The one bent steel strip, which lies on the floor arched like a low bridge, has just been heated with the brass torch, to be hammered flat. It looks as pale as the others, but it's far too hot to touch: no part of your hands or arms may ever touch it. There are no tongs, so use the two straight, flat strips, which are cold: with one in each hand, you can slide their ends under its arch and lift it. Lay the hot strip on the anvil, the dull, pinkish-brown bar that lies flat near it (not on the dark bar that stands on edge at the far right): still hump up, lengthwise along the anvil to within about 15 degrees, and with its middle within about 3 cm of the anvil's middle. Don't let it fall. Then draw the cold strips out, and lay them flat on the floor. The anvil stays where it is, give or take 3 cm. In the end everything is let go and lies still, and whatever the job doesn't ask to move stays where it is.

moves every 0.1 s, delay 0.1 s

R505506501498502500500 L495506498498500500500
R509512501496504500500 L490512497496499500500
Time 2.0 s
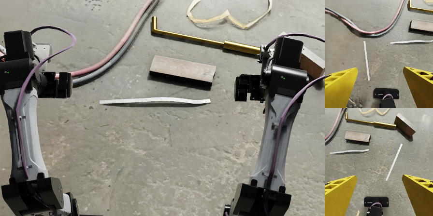C560 R566738401500588547600502497095 L429738404499588547600501500095

R519527503491507500492 L480527493491498500493
R526539505488510500492 L473538492488498499493
R531550506486511501486 L469548491487499499486
R533554506486512501490 L469552493487500499490
R532555506487512501484 L470553495489501499484
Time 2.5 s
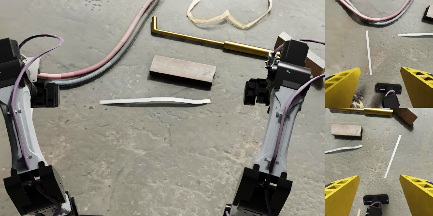C560 R575753401502594533599503486079 L418754399498595530600500507079

R531554506488512500489 L471553497491501499489
R529555506489512501485 L471554498491501500485
R529556506489513501490 L471555498492501500490
R527558505489513501488 L471556499491501501489
R525560505489513502493 L471557499491500501494
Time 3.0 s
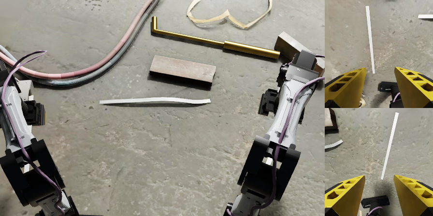C560 R585776403502599515596502472057 L408777395501599513600498509056

R522561503488514503495 L474558499490500501500
R520561502487514503500 L477559499489499501500
R514555501490512502500 L482553500492499501500
R509549499493509501500 L486547501495499501500
R505529497496506500500 L490528501
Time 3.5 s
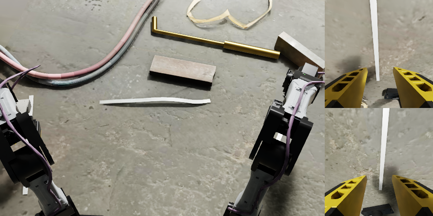C560 R592800405499600501591502460052 L402800394503600498599498511053

R504514498498505500500 L493513502
R504505498498504500500 L495503502
R502503495498503500500 L498502499
R501503494497503500500 L499502497
R501503494497503500500 L500502497
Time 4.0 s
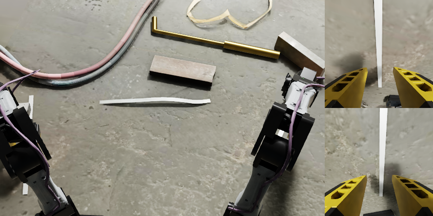C560 R593802406500600502591501458052 L400803395501600499599500511053

R500503493496502501500 L500502496
R499503494497501501500 L500501497
R499502494497501501500 L501501498
R498501496
R498500497
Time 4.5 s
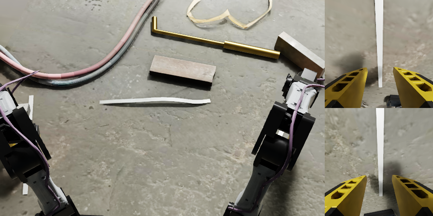C560 R593803405499600500590501456052 L400804394501600499599499511053

R499500498
hold
hold
hold
hold
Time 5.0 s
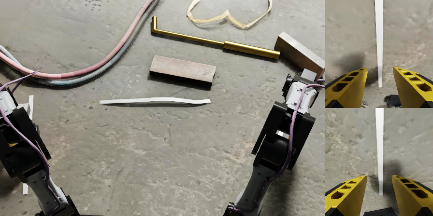C560 R593803404499600499589501455052 L400804394501600499599499511053

R500506501 L500507500
R501513500 L500513500
R501520500500500500493 L500519500500500500492
R502521501501500500493 L498519502501500501492
R504519504 L496517505
R505512506504500498500 L495511506502500502500
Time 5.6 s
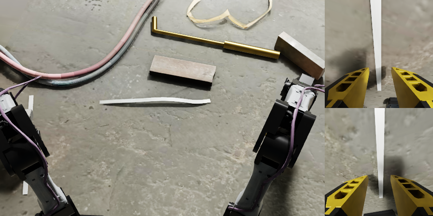C560 R592809402497600496589501455046 L401810392503600496599498511046

R505509507504500498500 L495508506503500502500
R504508507503500498500 L496507505502500502500
R503509506503500499500 L497508504
R503508505 L497507504
R502508504 L497507504
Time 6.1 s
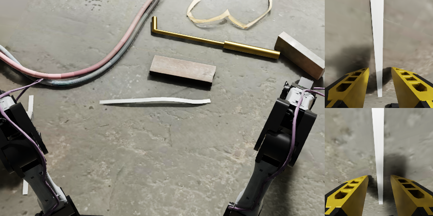C560 R593812403498600497589501455046 L400813393502600497599499511046

R502508504 L498507504
R502509504 L498508504
R502507504 L498507504
R502505504 L498507504
R502505503 L498507504
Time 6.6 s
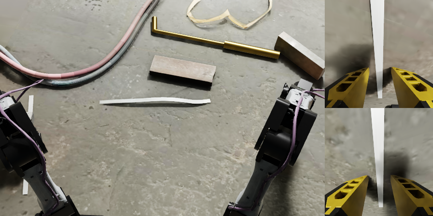C560 R593814403498600498589501455046 L400814393502600496599499511046

R502505503 L498507504
R502505503 L498507504
R501505503 L498507504
R501505503 L498507504
R501505503 L498507504
R501505503 L498507504
R501505503 L498507504
R501505503 L498507504
R501505503 L498507504
R501505503 L498507504
R501504503501500500481 L498505504502500501481
R501502503501500500481 L498502504502500501481
R501502502501500500462 L500502503502500500463
R500500501501500500472 L500502503502500500472
R499498500500499500487 L500503502501500499487
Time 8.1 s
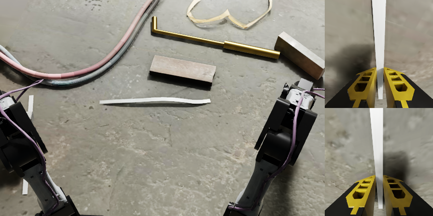C560 R593814404499600499589500455014 L400814394501600497599500511014

R499498500500499500486 L500503502501500500487
R499498500501500500486 L500502502501500500487
R499489500 L500493502
R499480500 L500484502
R490464500500496500490 L509469508501503500490
R482448499501492500490 L518453516502505500490
R466445495501485500490 L535451521503509501490
R452448494503478499490 L550455522504512501490
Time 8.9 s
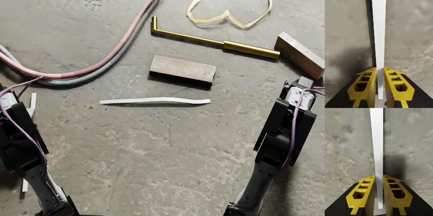C560 R591809402498600497590500456014 L403808396501600496600499507014

R441463486502474500490 L562471510502513500490
R437478477501473500490 L565482501501512500490
R437488469499473501490 L565488492501510500490
R438489470500473500490 L565491485501510500490
R440488473502474500490 L563491481502510500490
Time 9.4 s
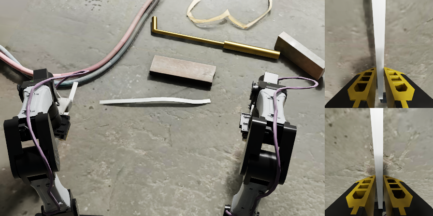C560 R566801395499600496600500490014 L431801397500600496598500481014

R441487473503474500490 L561491479503509499490
R445490473503475501490 L557492477503509499490
R448492473502476501490 L555492476503509499490
R454502476501479501490 L551501477502508499490
R457510479501480500490 L547508478501507499490
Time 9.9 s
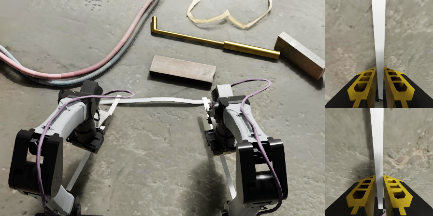C560 R543801385501600496596500527014 L455801387498600496591500459014

R464519487501488500490 L538520484500502499490
R468523496502495501490 L532528492501498499490
R477519509501500501490 L523525505500495499490
R483512517500502500490 L516518515500494500490
R488504524500501500490 L512508524500495499490
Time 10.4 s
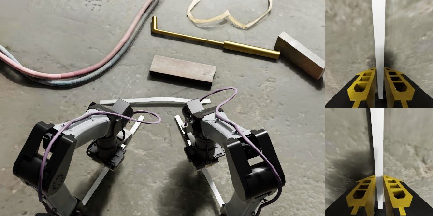C560 R534810380503600491593500538014 L464810380494599491589501454014

R489498527500501500490 L509502528500496500490
R493496526499500500490 L505499529499497500490
R495494525498500500490 L502498527498498500490
R498492526 L500496527
R499491526497499499490 L500495527498500501490
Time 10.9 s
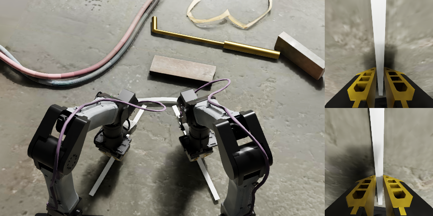C560 R531813391504599489594500535014 L467813392494599489591500458014

R499491525497498499490 L499494526
R499491524498497499490 L499494526
R500491514498497500490 L498495516
R501491505498497500490 L498495508
R501491499498497500490 L498495502
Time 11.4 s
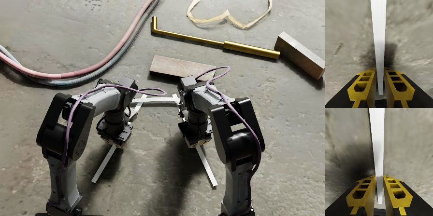C560 R530813400504599488594501535014 L467813400494599488591500458014

R500491498 L499495501
R500491498 L499495501
R500491498 L499496502
R499492499 L499497502
R499494501 L500498502
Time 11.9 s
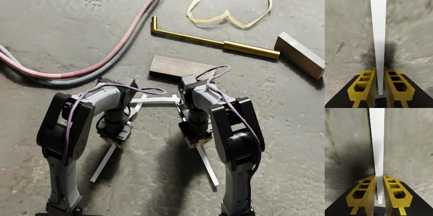C560 R531812399505599486593501537014 L467812400494599487590500457014

R499496501
R499497502 L501499502
R499498502 L501500502
R499498502
R499498502
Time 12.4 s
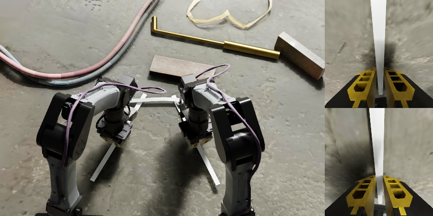C560 R531811399505599485593501537014 L467811400494599487590500457014

R499498502
R499498502
R499498502
R499499502
R499499502
R499499502
R499499502
R499500502
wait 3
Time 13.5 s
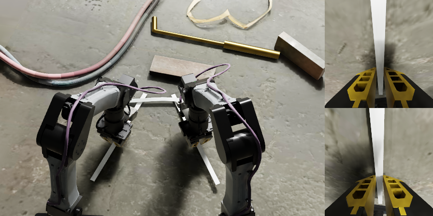C560 R531811399504599486593501537014 L467812400494599487590500457014

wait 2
R500500498500503499490 L500500497498497500490
R500500497499505499490 L500500495498493500490
R500500496499510499490 L500500492497488501490
R501500494498513499490 L499499490496484501490
R501500493497516499490 L499499488496481501490
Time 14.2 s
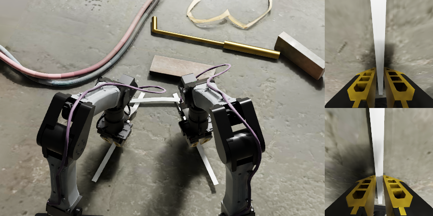C560 R531811399504599486594500533014 L467812400494599487593501462014

R501500492497517499490 L499500486495480500490
R501500491496517499490 L499500487495479500490
R501500491495517500490 L499500487495479500490
R502500491495516500490 L499499488495481500490
R502500492495515500490 L498499488495482500490
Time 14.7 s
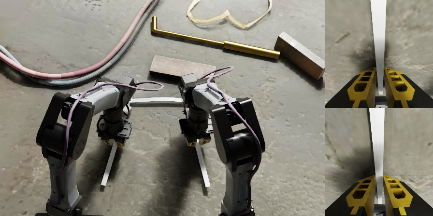C560 R530811399502599485599500515014 L468812399497599485599501485014

R502500493495514500490 L497499488495484500490
R502501493495512500490 L497499489495485500490
R502501494496509499490 L497499489495489500490
R502501494496506499490 L497499489495492500490
R502501494496504499490 L497499489495495500490
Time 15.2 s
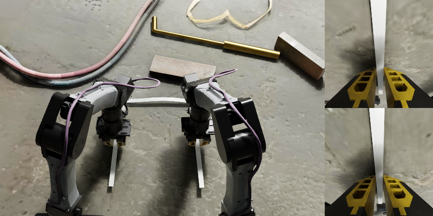C560 R530810399501599484600500505014 L468812399500599483600500497014

R502501494496503500490 L497499489495496501490
R502501494496503500490 L497499489495496501490
R502502495497503499490 L496499489496496501490
R501502496497502499490 L496499489496496501490
R501502497 L496499489496497501490
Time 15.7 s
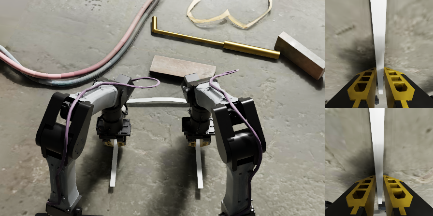C560 R531810398500598482600500502014 L468812399500599483600500499014

R500502498 L496499490496498501490
R500503498 L497499491497499501490
R500503498 L498498493
R500503499 L499498495
R501503499 L500498497
